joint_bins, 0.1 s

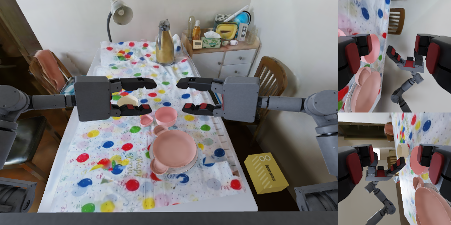R joints 136 -83 77 79 72 -68 -136, 684 -66 153, 41 88 -24, -10 -22 -97, 106. L joints -118 -79 100 -94 -74 69 -44, 689 84 146, 38 -89 -25, 10 -23 97, 106. Torso joints 392. Base. Head 0 45. Camera 134 0 604, 70 0 -71, 0 -100 0

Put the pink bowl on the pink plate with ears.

130 127 128 125 127 128 127 255 128 128 128 129 129 127 128 255 128 128 128 128 128 128
